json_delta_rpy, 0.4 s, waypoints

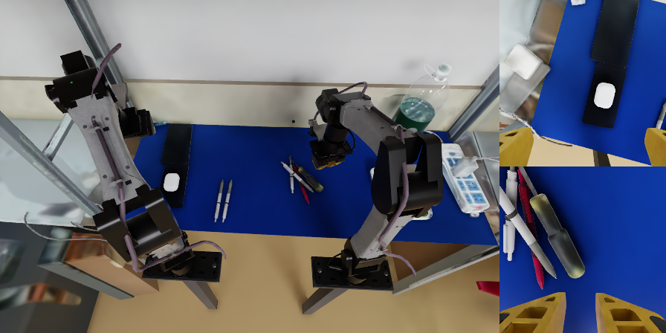R 288 -164 103, -1 0 -100, 29 -96 0, 19. L 241 353 278, 40 10 -91, 26 -97 0, 76. Camera -198 32 828, 54 3 -84, 5 -100 -1

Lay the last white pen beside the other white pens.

{"right": {"position": {"x": 10.7, "y": 58.4, "z": -2.8}, "rotation": {"roll": 0.2, "pitch": -0.5, "yaw": 12.4}, "grip": 0.19}, "left": {"position": {"x": 0.4, "y": -0.3, "z": -0.3}, "rotation": {"roll": -0.2, "pitch": 0.2, "yaw": -0.1}, "grip": 0.82}}
